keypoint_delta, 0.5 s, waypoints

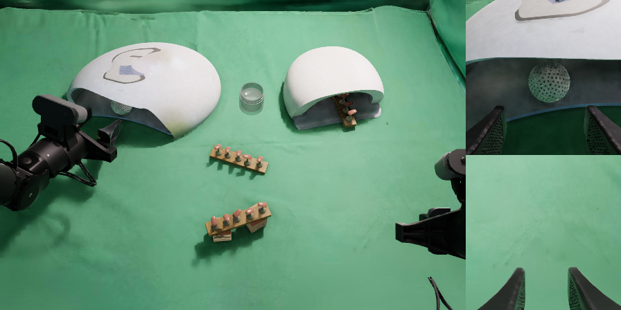R 271 529 204, 1 87 49, 100 -1 0, 29. L -243 635 444, 36 39 85, 92 2 -40, 57. Camera 681, 0 86 50, 100 0 0

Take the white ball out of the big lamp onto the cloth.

R500500500495500500504500500 L522518546509494496502495503
